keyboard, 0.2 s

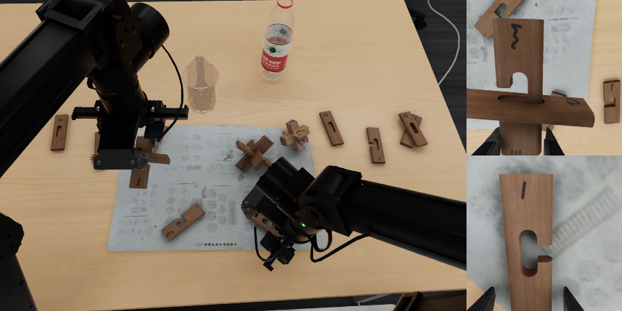R 120 687 189, -10 99 8, 62 0 79, 45. L -134 528 303, 7 100 -7, -100 7 4, 28. Camera 704, 3 88 47, 100 -3 0

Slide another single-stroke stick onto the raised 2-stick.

R> x3 L> x27
